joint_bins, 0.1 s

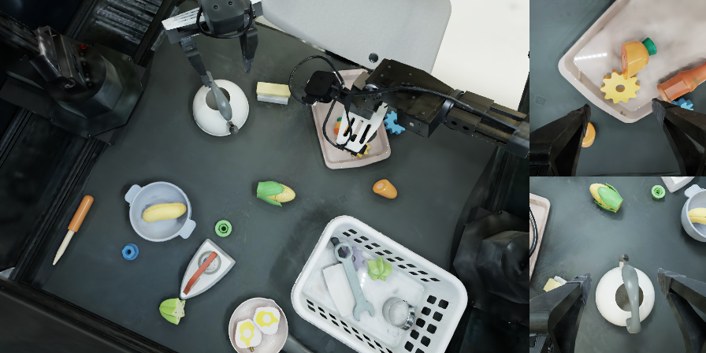R joints 42 -11 30 -42 77 97, -84 -167 200, 50 42 -76, 72 -69 9, 61. L joints -17 19 7 -2 68 -13, -124 93 74, 0 9 -100, -100 7 0, 60. Camera 151 0 756, -17 -7 -98, -40 92 1

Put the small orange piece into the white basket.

128 128 128 128 128 128 255 128 129 129 128 127 128 254
